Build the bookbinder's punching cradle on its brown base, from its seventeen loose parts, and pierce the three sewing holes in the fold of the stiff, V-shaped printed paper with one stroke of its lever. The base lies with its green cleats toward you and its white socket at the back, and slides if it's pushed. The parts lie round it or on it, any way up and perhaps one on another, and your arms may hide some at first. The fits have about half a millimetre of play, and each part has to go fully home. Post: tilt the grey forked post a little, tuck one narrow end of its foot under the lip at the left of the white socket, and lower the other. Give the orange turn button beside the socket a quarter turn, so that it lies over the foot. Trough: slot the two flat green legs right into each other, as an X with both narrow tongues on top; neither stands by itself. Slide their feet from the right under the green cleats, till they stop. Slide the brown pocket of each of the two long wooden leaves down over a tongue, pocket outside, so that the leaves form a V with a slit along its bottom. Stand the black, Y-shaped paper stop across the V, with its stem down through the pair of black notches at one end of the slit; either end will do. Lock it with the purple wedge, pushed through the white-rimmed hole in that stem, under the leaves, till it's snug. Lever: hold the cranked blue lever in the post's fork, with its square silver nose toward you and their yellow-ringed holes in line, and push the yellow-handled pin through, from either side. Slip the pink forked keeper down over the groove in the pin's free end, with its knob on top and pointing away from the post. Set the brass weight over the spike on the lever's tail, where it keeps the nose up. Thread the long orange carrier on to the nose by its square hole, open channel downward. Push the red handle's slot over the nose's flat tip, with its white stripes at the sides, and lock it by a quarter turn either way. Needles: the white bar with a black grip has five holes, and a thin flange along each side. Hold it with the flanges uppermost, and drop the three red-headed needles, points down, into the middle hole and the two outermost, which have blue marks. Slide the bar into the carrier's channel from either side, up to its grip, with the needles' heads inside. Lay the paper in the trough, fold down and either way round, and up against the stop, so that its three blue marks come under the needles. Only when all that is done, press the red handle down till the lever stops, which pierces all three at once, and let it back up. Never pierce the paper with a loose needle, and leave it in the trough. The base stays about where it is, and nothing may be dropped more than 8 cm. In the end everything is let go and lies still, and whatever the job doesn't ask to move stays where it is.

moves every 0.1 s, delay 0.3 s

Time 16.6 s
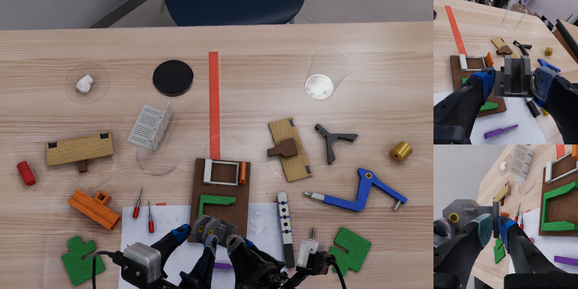C571 R503668274445522581549587510006e554630191 L495660275551521583582458460027e427628206

L500500500500500500490
L501499500500500500490
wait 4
R500500500500500500514
R500500500500500500513
R500500500500500500510
hold
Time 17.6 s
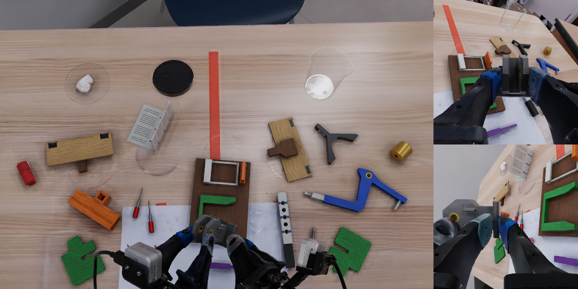C571 R503668274445522581549587510007e554630191 L495660275552521583582458460024e427628206

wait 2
R506498492 L502506513497497501490
R511496484 L503513527493494504490
R510497484 L503511527494494504490
R509497490503497498500 L503508530495494503490
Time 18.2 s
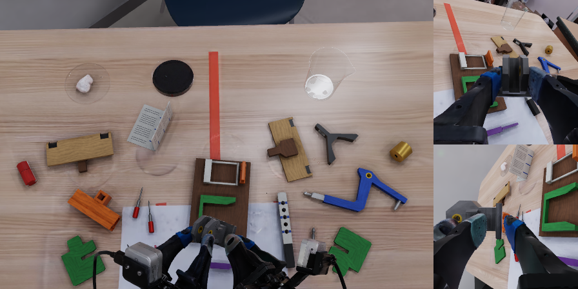C571 R504668274445521581549587510017e555629190 L496661276551523583582458461024e428629207

R512499495506495495500 L506512533493494503490
R516501496507494493500 L506514538492492504490
R510503496503496495500 L505505527496494502490
R509503499504496495500 L506505527496495502490
